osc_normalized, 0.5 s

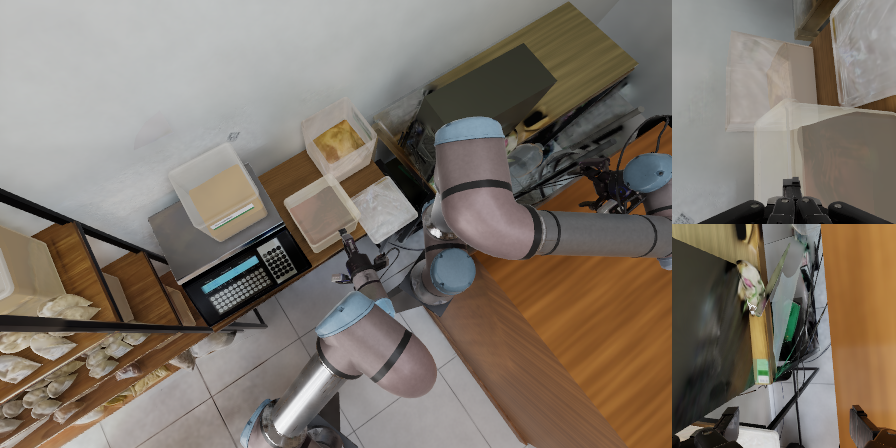R -143 -684 378, 40 -9 -91, -82 41 -40, 88. L 327 -256 159, 80 -49 -34, -29 17 -94, 0. Camera 161 5 1268, 17 -23 -96, -80 -60 0

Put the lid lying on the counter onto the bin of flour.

[0.000, 0.000, 0.000, 0.000, 0.000, 0.000, -1.00, -0.051, 0.034, 0.022, -0.003, 0.001, -0.004, 1.00]
